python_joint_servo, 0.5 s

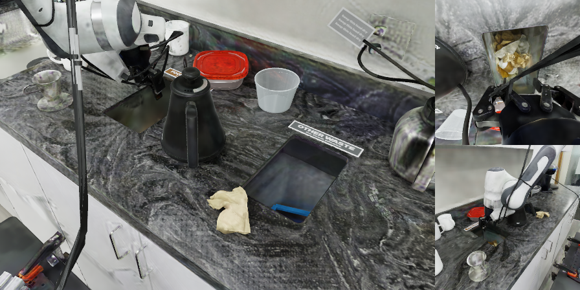R joints 6 24 17 -120 -23 155 46, 593 254 37, 24 3 -97, 9 99 6, 74. Camera 65 -401 560, 59 47 -66, 62 -78 0
arm.servo_j([0.111, 0.418, 0.293, -2.086, -0.408, 2.711, 0.803])
arm.gripper.move(0.074)

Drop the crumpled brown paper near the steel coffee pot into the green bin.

arm.servo_j([0.136, 0.407, 0.270, -2.076, -0.430, 2.676, 0.843])
arm.gripper.move(0.088)
